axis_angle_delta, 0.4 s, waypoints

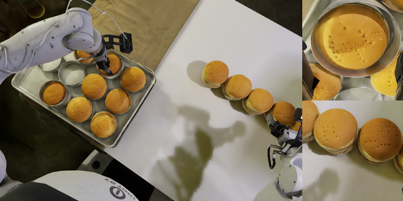R 563 -348 173, 79 20 -58, 26 -97 2, 120. L 427 313 106, 10 -13 -99, -77 -64 1, 93. Camera 238 -7 904, 18 11 -98, 54 -84 0

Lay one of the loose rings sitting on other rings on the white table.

left position: 0.2 -0.1 0.3; rotation: 0.03 -0.08 -1.00 1.9; gripper: 5.3
